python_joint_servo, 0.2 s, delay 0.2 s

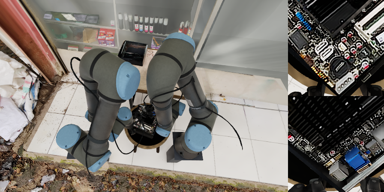R joints -28 -124 -157 7 85 -53, 250 -165 -126, 4 -9 -100, 90 43 0, 58. L joints -124 -129 -158 20 89 31, 143 42 -123, 3 -7 -100, -90 -43 0, 59. Camera -173 -46 968, 47 0 -89, 1 -100 1
right.servo_j([-0.482, -2.170, -2.743, 0.119, 1.480, -0.926])
right.gripper.move(0.058)
left.servo_j([-2.161, -2.243, -2.763, 0.344, 1.556, 0.537])
left.gripper.move(0.059)

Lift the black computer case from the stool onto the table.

right.servo_j([-0.397, -2.141, -2.762, 0.031, 1.465, -0.648])
left.servo_j([-2.066, -2.255, -2.770, 0.368, 1.534, 0.808])
left.gripper.move(0.058)
